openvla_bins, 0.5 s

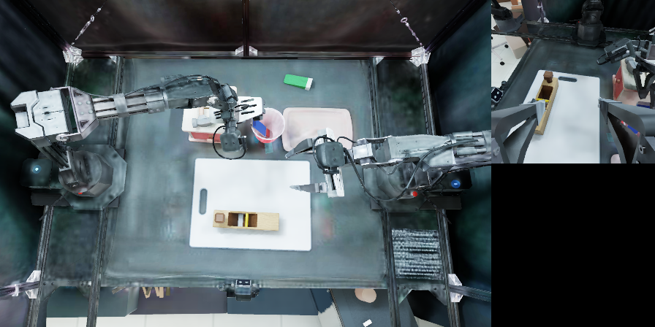R 109 16 736, -83 21 51, -12 -97 20, 61. L 17 -128 888, 41 18 89, 91 -10 -40, 46. Camera 974, -1 -23 -97

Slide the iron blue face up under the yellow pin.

128 128 128 128 128 128 252 128 128 128 128 128 128 193
